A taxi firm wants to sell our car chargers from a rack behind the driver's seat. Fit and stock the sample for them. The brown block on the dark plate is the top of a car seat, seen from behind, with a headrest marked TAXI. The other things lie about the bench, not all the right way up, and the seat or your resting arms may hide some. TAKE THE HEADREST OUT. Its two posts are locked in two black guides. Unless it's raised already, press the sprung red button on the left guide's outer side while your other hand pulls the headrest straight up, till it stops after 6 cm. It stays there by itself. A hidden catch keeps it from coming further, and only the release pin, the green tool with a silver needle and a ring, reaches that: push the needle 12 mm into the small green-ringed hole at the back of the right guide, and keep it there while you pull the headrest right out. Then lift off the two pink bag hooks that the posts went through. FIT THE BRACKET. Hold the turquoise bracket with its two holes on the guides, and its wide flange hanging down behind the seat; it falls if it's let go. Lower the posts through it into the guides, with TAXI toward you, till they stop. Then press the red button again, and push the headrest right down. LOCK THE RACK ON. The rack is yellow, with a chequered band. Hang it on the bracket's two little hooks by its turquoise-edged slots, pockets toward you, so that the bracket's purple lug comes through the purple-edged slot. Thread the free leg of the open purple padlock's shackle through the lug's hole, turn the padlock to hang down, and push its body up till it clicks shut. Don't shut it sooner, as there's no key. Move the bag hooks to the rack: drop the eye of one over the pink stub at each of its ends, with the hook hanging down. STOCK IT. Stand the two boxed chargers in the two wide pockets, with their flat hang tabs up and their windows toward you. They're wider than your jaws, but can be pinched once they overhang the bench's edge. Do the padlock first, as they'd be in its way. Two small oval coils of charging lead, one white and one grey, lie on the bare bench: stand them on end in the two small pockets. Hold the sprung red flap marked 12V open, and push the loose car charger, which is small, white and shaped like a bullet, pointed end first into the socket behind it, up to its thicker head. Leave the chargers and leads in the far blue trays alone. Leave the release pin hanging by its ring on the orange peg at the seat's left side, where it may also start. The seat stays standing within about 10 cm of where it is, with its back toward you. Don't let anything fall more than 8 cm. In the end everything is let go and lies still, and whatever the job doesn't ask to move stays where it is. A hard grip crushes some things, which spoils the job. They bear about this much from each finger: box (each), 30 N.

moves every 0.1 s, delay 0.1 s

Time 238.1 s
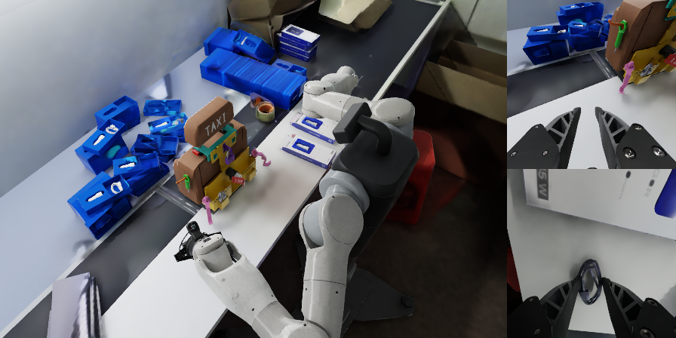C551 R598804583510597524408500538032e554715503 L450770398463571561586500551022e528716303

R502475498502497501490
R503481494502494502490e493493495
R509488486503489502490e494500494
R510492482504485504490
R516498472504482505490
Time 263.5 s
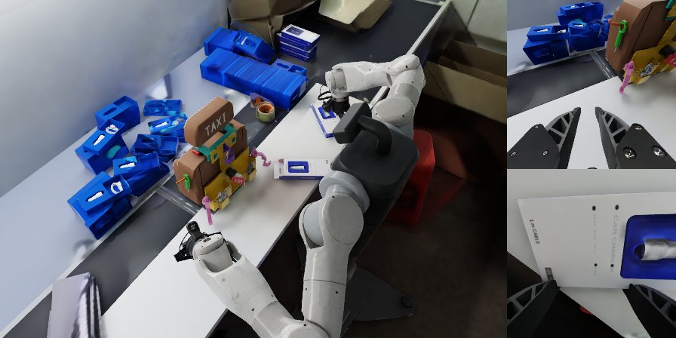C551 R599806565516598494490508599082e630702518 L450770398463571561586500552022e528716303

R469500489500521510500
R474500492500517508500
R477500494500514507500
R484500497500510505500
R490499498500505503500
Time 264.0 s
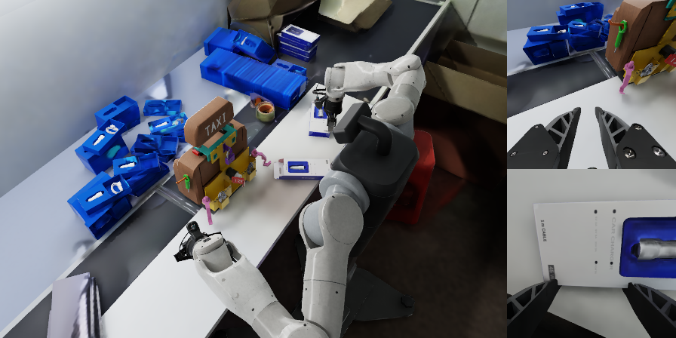C551 R586806562500600491519508598082e631702518 L450770398463571561586500552022e528716303

R495500499
R498500499
hold
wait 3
R502497499
R506495498
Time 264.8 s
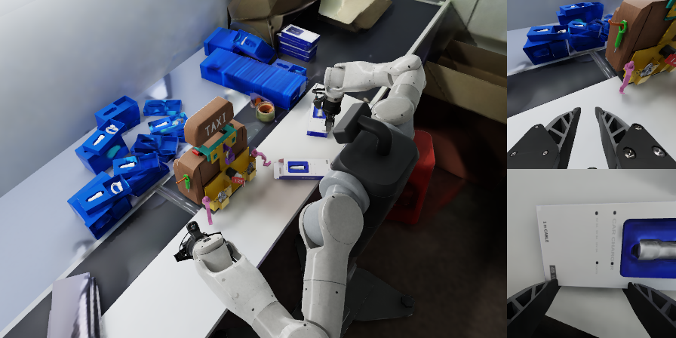C551 R586806561498600491520509597082e632702517 L450770398463571561586500552022e528716303

R505484499
R501474500
R495469503
R494468504
R487479509502500502500
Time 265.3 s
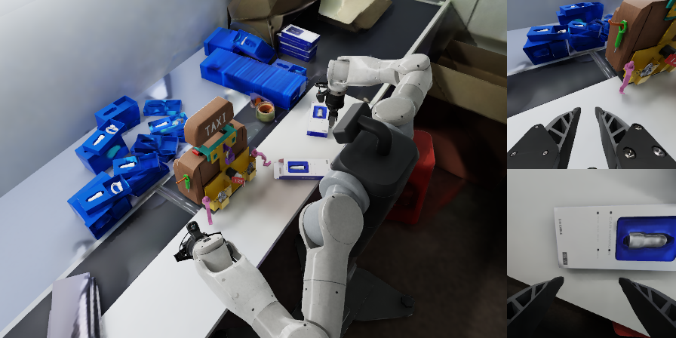C551 R587794561499600491520509597082e634700516 L450770398463571561586500552022e528716303

R481490514503500503500
R471501522504500504500
R463506530504500506500
R461509534504499506500
R463509537505500506500
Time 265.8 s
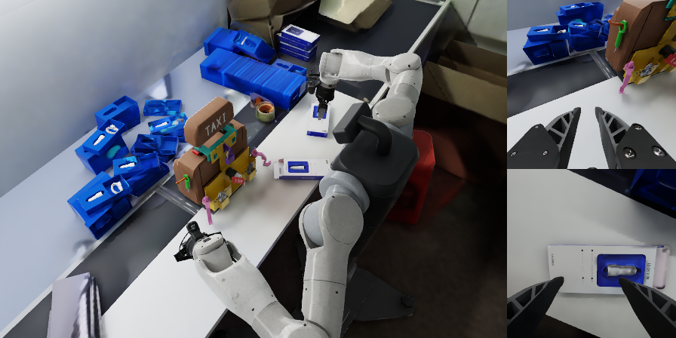C551 R572794573490600498519504598082e626702520 L450770398463571561586500552022e528716303

R468507530505500505500
R475505524504500504500
R483503516502501503500e478500504
R490502510e484497503
R497500507
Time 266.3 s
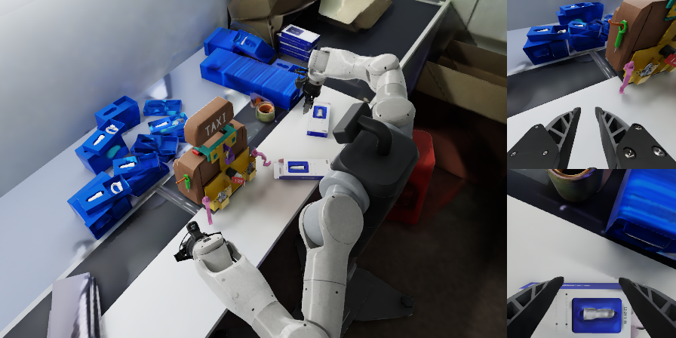C551 R560797584484599503520500598082e613705523 L450770398463571561586500552022e528716303

R498500502
hold
hold
R499505500
R500511500
R501521499
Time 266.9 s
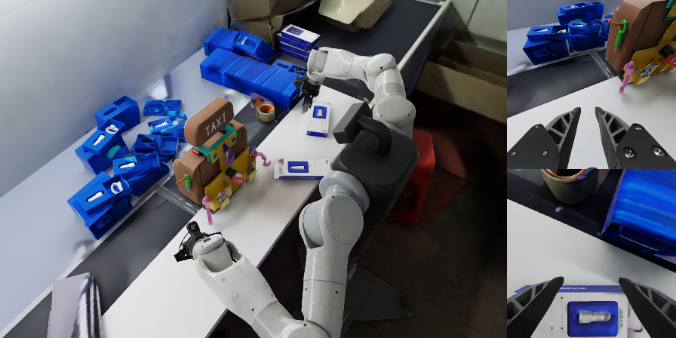C551 R560799585483599503520500598082e610706523 L450770398463571561586500552022e528716303

R502526499
R505521498
R508514499
R514506500501505500500
R520502501501511500500
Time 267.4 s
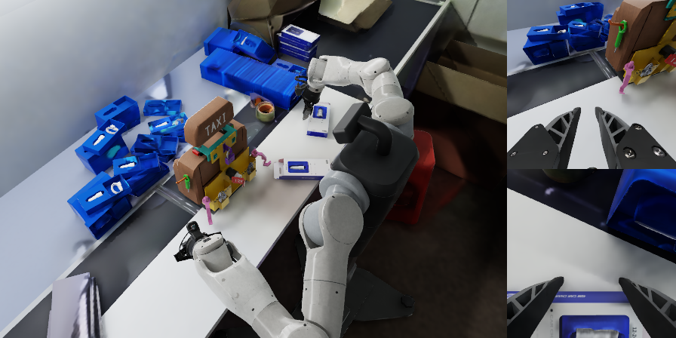C551 R563807585484599505522499597082e611708523 L450770398463571561586500552022e528716303

R527500499500517500500
R530500498499520500500e524490497
R533500496499520500500e524489496
R534500495500520499500
R532500490499521498500
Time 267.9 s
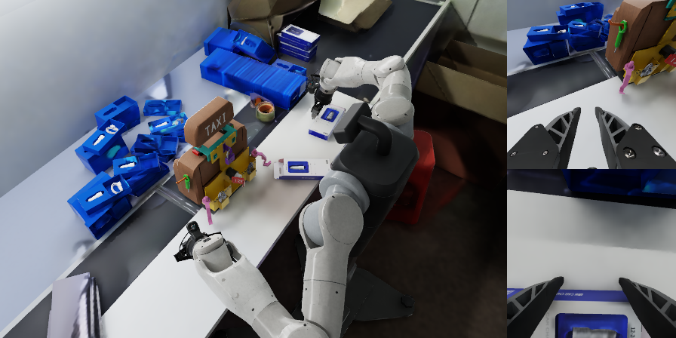C551 R579807584486599510556499583082e622705521 L450770398463571561586500552022e528716303

R530500488499521497500
R528500485499520496500
R529500483498520495500
R526499480496519493500
R525499479494519492500
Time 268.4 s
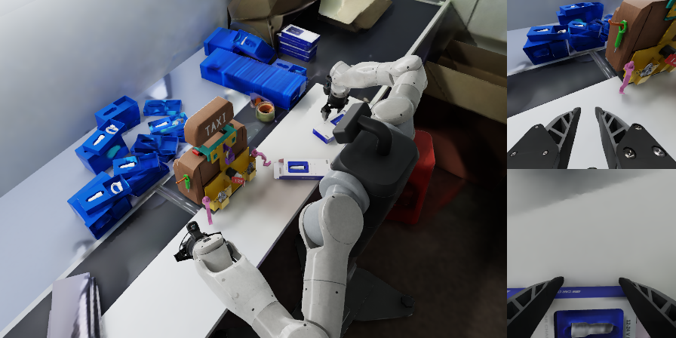C551 R594807577499599510583495555082e632702517 L450770398463571561586500552022e528716303

R518499480494515493500
R515499483494511494500
R509499488496507496500
R506499493498504498500
R503500496
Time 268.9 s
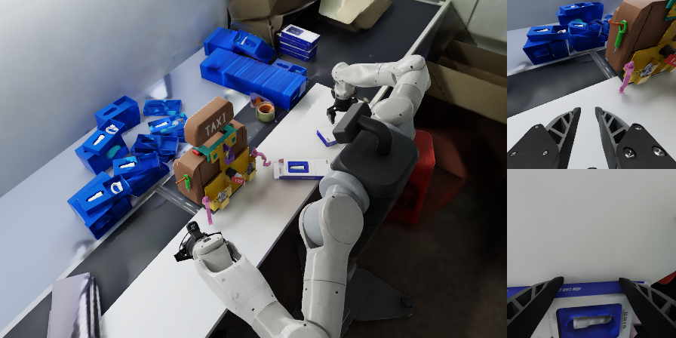C551 R601806569509600501592491539082e634701516 L450770398463571561586500552022e528716303

hold
hold
hold
R499497504
R497495508
R496485511502501498500
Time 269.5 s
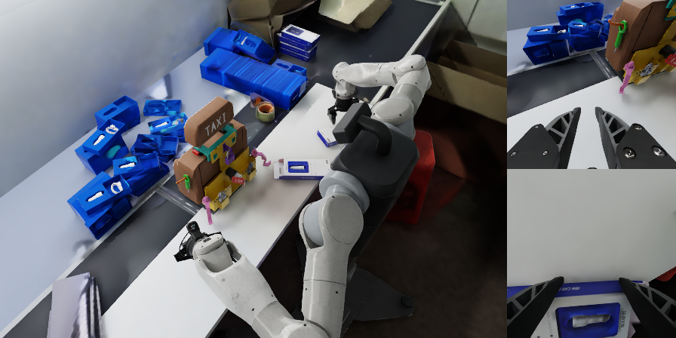C551 R601806570510600500592491538082e634701516 L450770398463571561586500552022e528716303

R497476512504502496500
R496468513505503496500
R498465514505503496500
R504470518508505496500
R510476521510506495500
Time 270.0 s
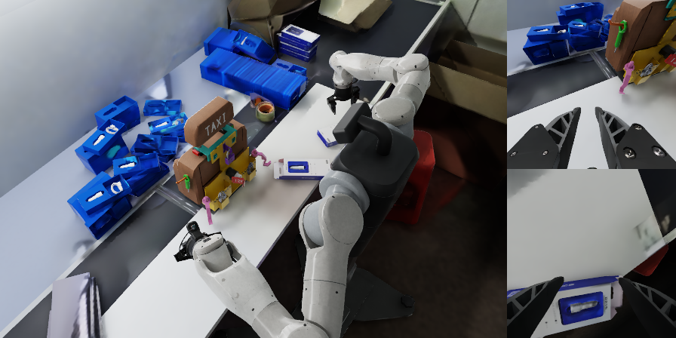C551 R602791577520598509593479531082e634700517 L450770398463571561586500552022e528716303

R521484527513510491500
R528489534516513487500
R533492540516512483500
R534494543514511482500
R530494540512509483500
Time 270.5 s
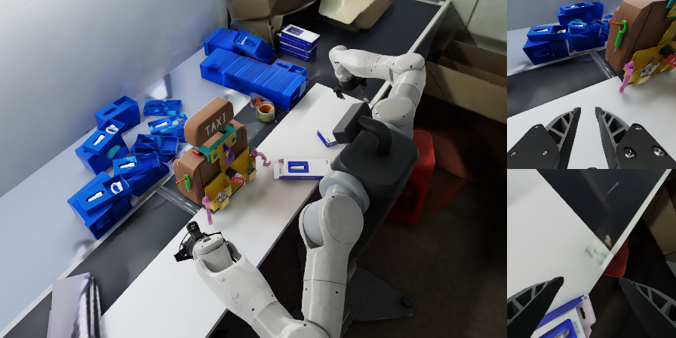C551 R617785595546585527587451503082e628702519 L450770398463571561586500552022e528716303

R526493536511506484500
R519495528509504488500
R515496522508503491500
R511496514506501494500
R506498508504500496500e490499502
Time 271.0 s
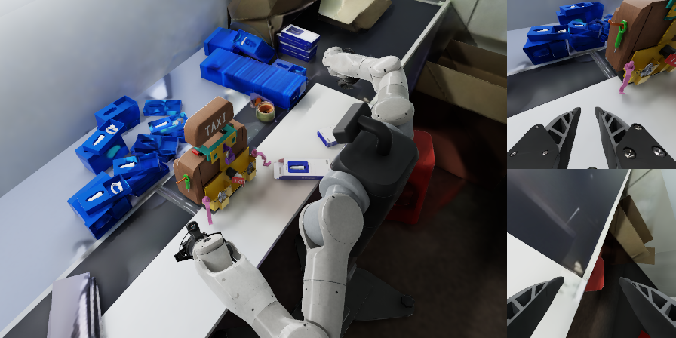C551 R626782609564569535576436488082e616706522 L450770398463571561586500552022e528716303

R503499504e492497502
R500498502
hold
hold
hold
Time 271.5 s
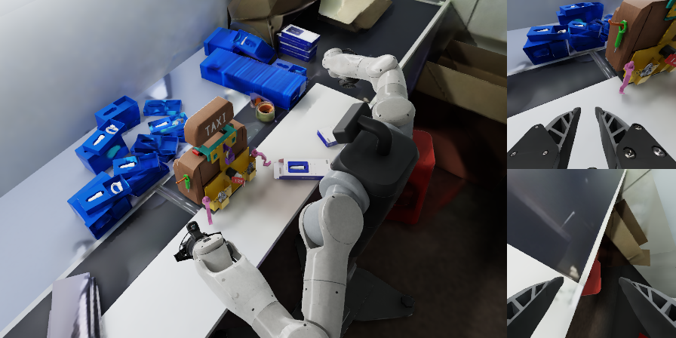C551 R628782610565567536574434487082e614706523 L450770398463571561586500552022e528716303

hold
R500500501e498501500
R503500501500499498500e497501500
R509500501500498494500e498502500
R514499503500497491500e498503500
R519500503499496489500e498504500
R524498503499494487500e500504499
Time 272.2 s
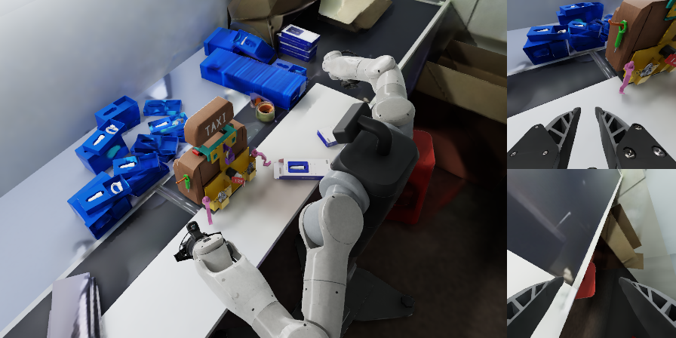C551 R632782611570560539567427491082e613707523 L450770398463571561586500552022e528716303

R527497504499493484500e501504499
R530496505499492482500e500505499
R531494506498491480500e499506499
R531491507497489478500e500506499
R530489508496488476500e500506499
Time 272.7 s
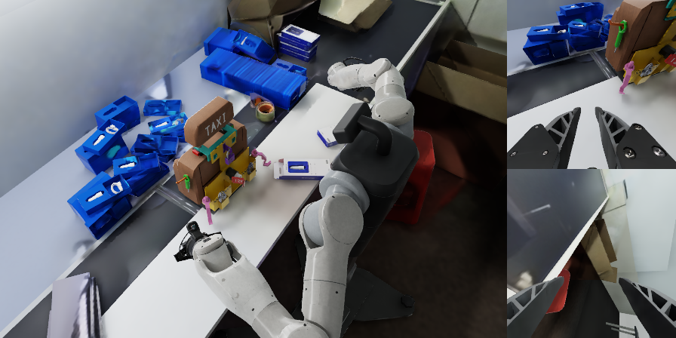C551 R647779614579536550540409502082e613709522 L450770398463571561586500552022e528716303

R528487509496487474500e500507499
R525485511495485473500e500508498
R523484512493484471500e500507498
R519484513491484470500e500509498
R514484515490483469500e500509498
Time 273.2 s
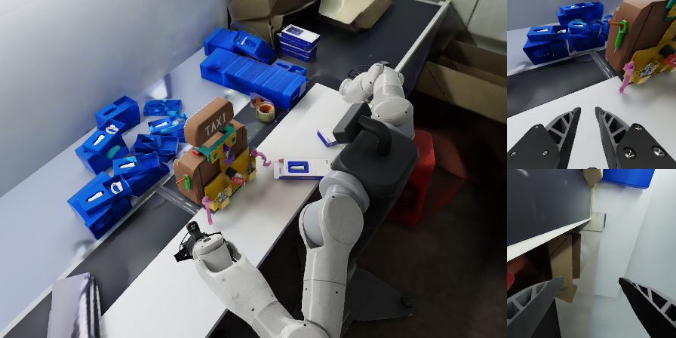C551 R658771621571504570489402517082e613713521 L450770398463571561586500552022e528716303

R511485515489483467500e501509498
R506487515488482465500e501509497
R503490514486482465500e502508498
R499493513484482464500e502506498
R496497512484482462500e502507498
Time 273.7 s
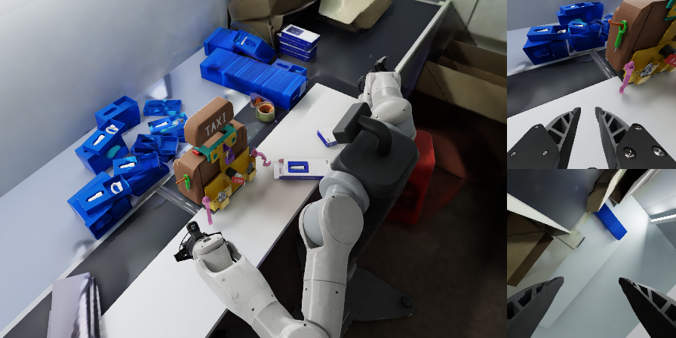C551 R661765629541489591429434524082e614717520 L450770398463571561586500552022e528716303

R495503510483482461500e502509497
R495507508482482460500e502507497
R495510506481483459500e502506498
R496513504481484458500e501505498
R498514502482484458500e501506498
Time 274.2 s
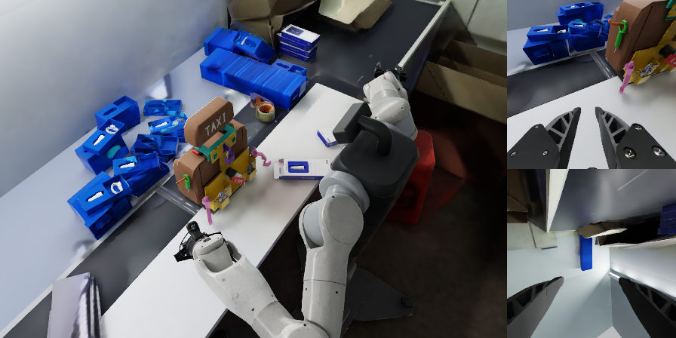C551 R658770632506506600400506506082e615720519 L450770398463571561586500552022e528716303

R501515499482484457500e502506497
R503516498482484456500e501505498
R506516497483484456500e501506498
R507514496483484456500e501506497
R509512496484484455500e499505498
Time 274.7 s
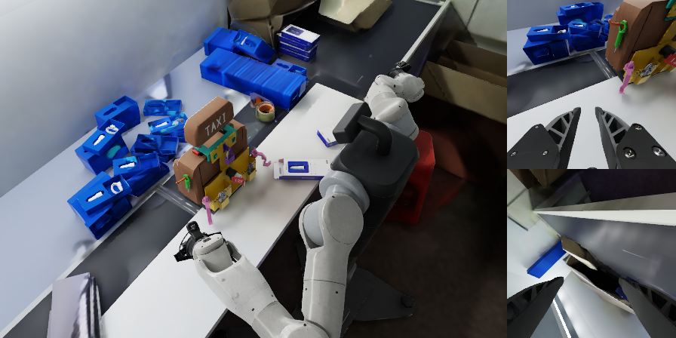C551 R660778631496539592437571467082e616723518 L450770398463571561586500552022e528716303

R510510497485483455500e501505498
R510507497486483457500e501506497
R509505498486482458500e500506497
R508503498486482458500e500505498
R507501499487482459500e498506498
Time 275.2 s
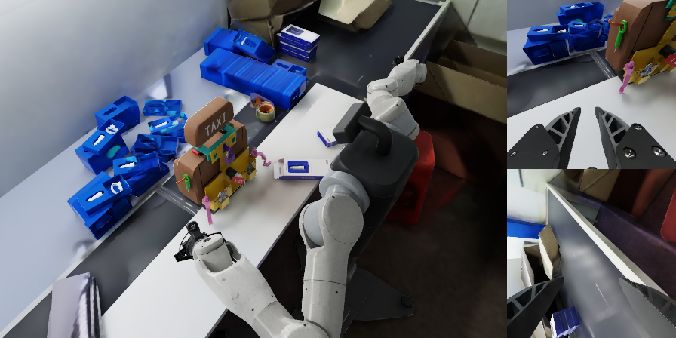C551 R666781630510560579516577439082e615726517 L450770398463571561586500552022e528716303

R504500501487481460500e498506498
R502499502487481461500e500506497
R498500502488481464500e498506497
R497501502488481465500e498506497
R495501503488482467500e499506497
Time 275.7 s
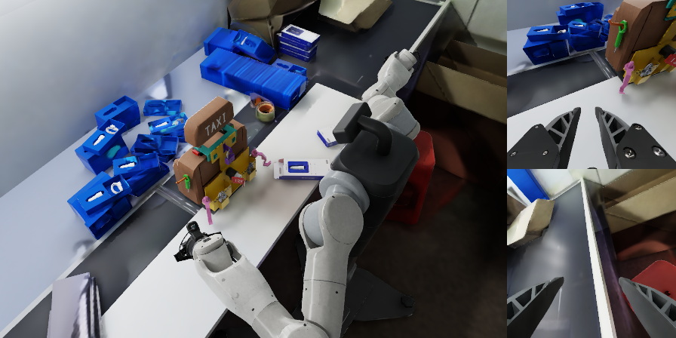C551 R667780631528564571576530443082e614728516 L450770398463571561586500552022e528716303

R494502503488482468500e499506497
R492503502488483470500e498506497
R491503502489484473500e498506497
R490504502489485474500e499506497
R491505501490486476500e499506497
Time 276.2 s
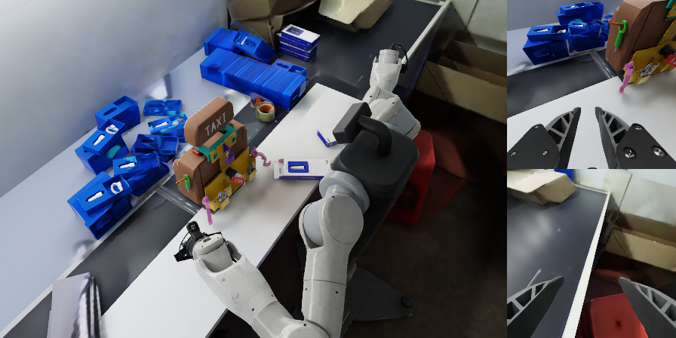C551 R663780632540560569591475468082e614731514 L450770398463571561586500552022e528716303

R491506500491487478500e499506497
R492506500492489481500e499505497
R493505500492490483500e499503498
R493506500493491486500e500503498
R494506499494493488500e500503498
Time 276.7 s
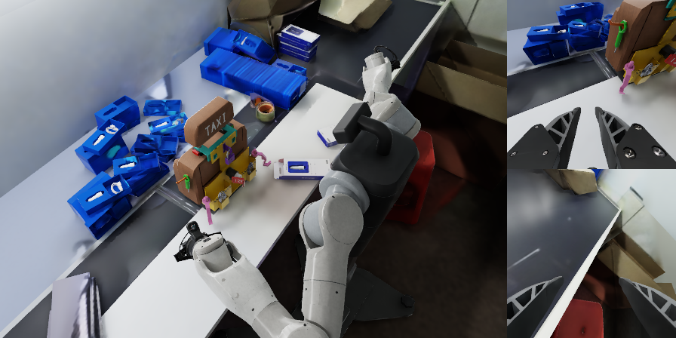C551 R659782633546556569582443492082e613733513 L450770398463571561586500552022e528716303

R496505499495494490500e500503498
R497504499496496493500e499502499
R499503499498498496500e500502499
R499503499e500502499
R500502499
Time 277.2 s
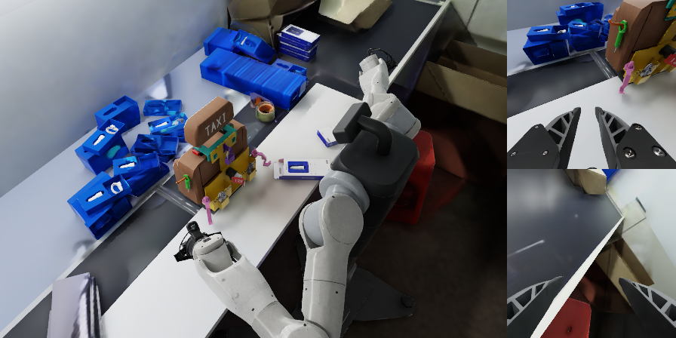C551 R658783633547554569575434500082e613734513 L450770398463571561586500552022e528716303

hold
hold
hold
R500502495501498499469
R500503491502496499469
R502506479504493497483
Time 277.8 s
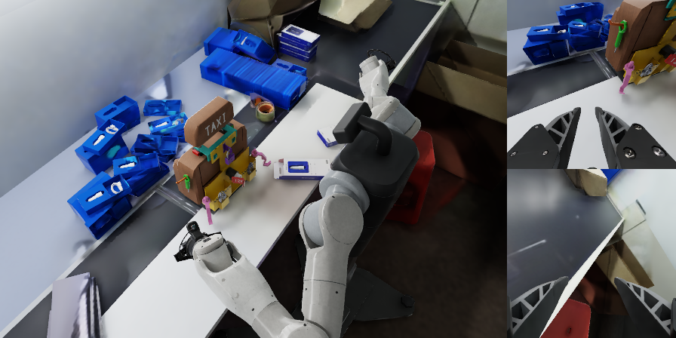C551 R657784631545553572575434501054e615740506 L450770398463571561586500552022e528716303

R504506472507490496500
R504510458510485493500
R503508450512481491500
R501512440513480489500
R500510437515479487500
